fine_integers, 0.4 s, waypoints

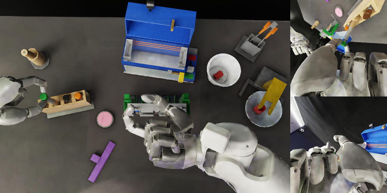R 377 30 325, 68 60 43, 65 -76 2, 21, tips -51 -72 198, -48 -99 197, -29 -70 100, -9 -76 95, 9 -85 85. L 405 273 188, 9 -57 -81, 99 11 4, 16, tips -43 84 191, -42 107 191, -23 78 97, -4 79 90, 17 85 83. Camera 302 11 866, 16 1 -99, 4 -100 -1
37706,3047,32523,-13332,-5183,-21197,2102,-5097,-7192,19793,-4755,-9900,19699,-2924,-7042,10008,-907,-7551,9507,852,-8479,8462,40478,27254,18812,17540,19309,-5189,1636,-4341,8385,19141,-4151,10722,19121,-2342,7762,9728,-371,7884,9050,1652,8535,8328

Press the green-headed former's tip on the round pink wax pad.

37710,3008,32570,-13340,-5186,-21201,2335,-5098,-7202,19789,-4712,-9799,19653,-2922,-7040,10010,-907,-7551,9507,848,-8484,8458,38055,25162,18312,17160,19830,-6330,0,-4341,8384,19142,-4151,10723,19121,-2347,7769,9718,-363,7872,9065,1652,8535,8328
